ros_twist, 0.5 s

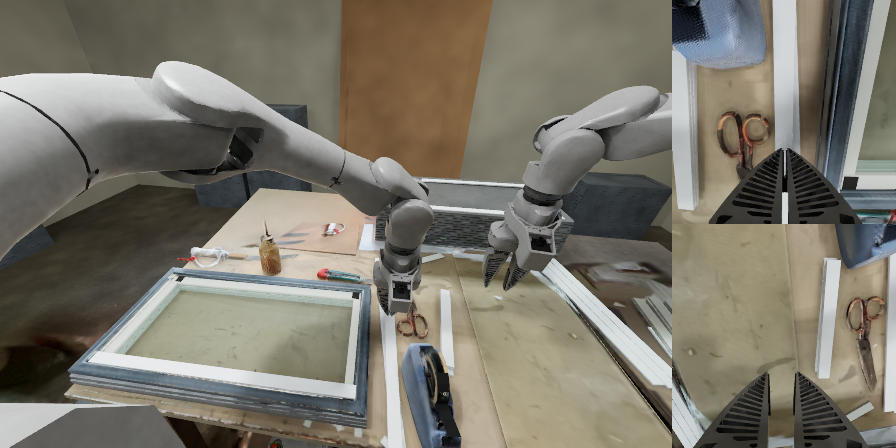R 243 -337 131, 17 -5 -98, 29 96 0, 32. L 248 -100 35, 21 -2 -98, 12 99 0, 3. Base. Camera -234 28 573, 86 1 -51, 1 -100 -1

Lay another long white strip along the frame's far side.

right_twist: {linear: {x: 0.000, y: 0.000, z: 0.000}, angular: {x: 0.00, y: 0.00, z: 0.00}}
right_gripper: {position: 0.033}
left_twist: {linear: {x: 0.002, y: 0.008, z: -0.017}, angular: {x: 0.00, y: 0.00, z: 0.00}}
left_gripper: {position: 0.004}
cmd_vel: {linear: {x: 0.000, y: 0.000}, angular: {z: 0.000}}
